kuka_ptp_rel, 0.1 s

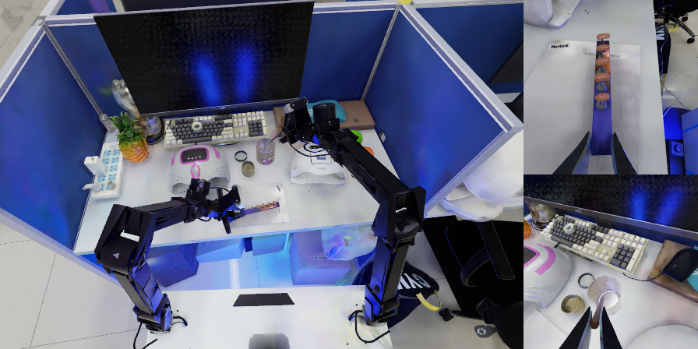R joints 18 111 98 -17 -20 -4, 533 -76 228, 67 56 -49, 59 -80 -13, 6. L joints -19 101 47 -1 42 46, 325 76 41, 19 -78 -60, -97 -23 -2, 17. Camera -103 26 886, 57 -2 -82, -3 -100 0

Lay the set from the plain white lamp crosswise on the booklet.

R: GRIP(0.0)
L: PTP_REL {A1 0.86, A2 0.60, A3 0.73, A4 -1.19, A5 0.59, A6 1.55}
L: GRIP(0.0)
